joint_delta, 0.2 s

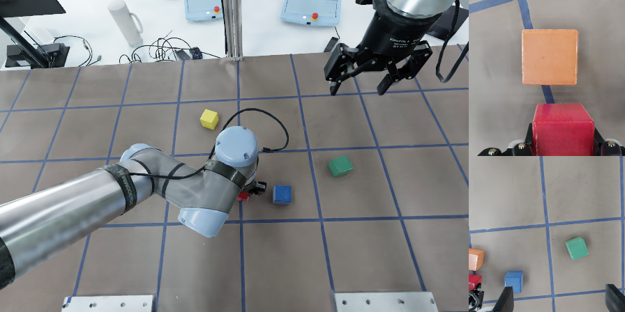R joints 90 -87 88 -92 -91 4, 517 -245 341, 0 -2 -100, -6 -100 2, 87. L joints -120 -111 -114 -44 90 -14, 398 -4 51, 0 0 -100, -25 -97 0, 50. Camera 223 -13 694, 41 4 -91, -2 -100 -5

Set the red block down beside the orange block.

R500500500500500500501 L500493497508500500459
